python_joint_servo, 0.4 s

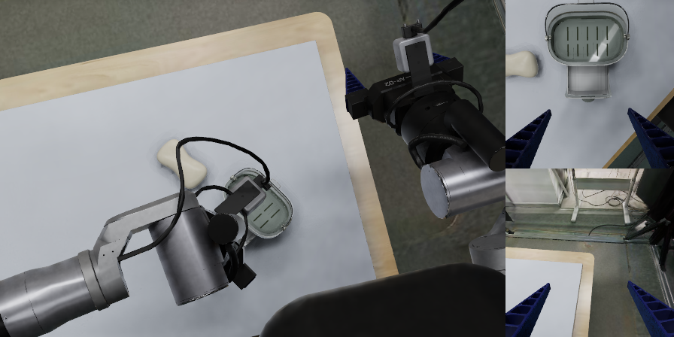R joints 2 -8 1 -120 -12 56 -94, 439 -222 227, 81 11 -58, 12 -99 -2, 103. L joints -43 41 -71 -112 39 76 66, 243 78 112, 9 -14 -99, -84 -54 0, 102. Camera 163 38 1125, 18 -4 -98, -22 -98 0
right.servo_j([0.032, -0.137, 0.011, -2.094, -0.217, 0.981, -1.636])
right.gripper.move(0.103)
left.servo_j([-0.756, 0.712, -1.240, -1.962, 0.687, 1.324, 1.153])
left.gripper.move(0.102)

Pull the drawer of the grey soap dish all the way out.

left.servo_j([-0.818, 0.667, -1.205, -1.961, 0.737, 1.388, 1.140])
left.gripper.move(0.103)
